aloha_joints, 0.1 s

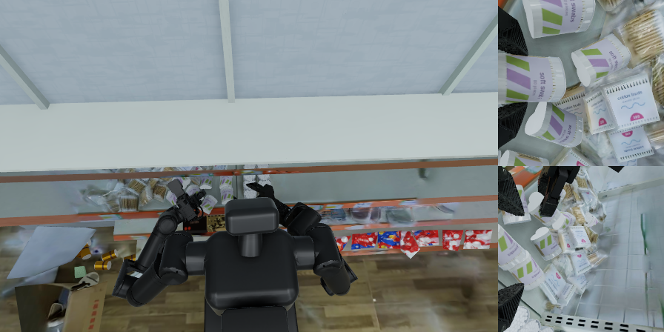R joints 12 -22 20 -157 -25 61 2, 344 31 148, 63 69 -35, 71 -70 -10, 81. L joints 18 40 2 -140 102 29 75, 379 244 32, 60 2 -80, 42 -86 29, 56. Camera -191 16 1289, 50 -3 -87, -5 -100 0
[0.306, 0.695, 0.028, -2.447, 1.787, 0.505, 1.309, 0.59, 0.218, -0.388, 0.357, -2.742, -0.437, 1.072, 0.036, 0.86]

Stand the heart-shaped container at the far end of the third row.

[0.346, 0.654, -0.034, -2.561, 1.541, 0.488, 1.243, 0.45, 0.218, -0.388, 0.357, -2.742, -0.438, 1.072, 0.035, 0.85]
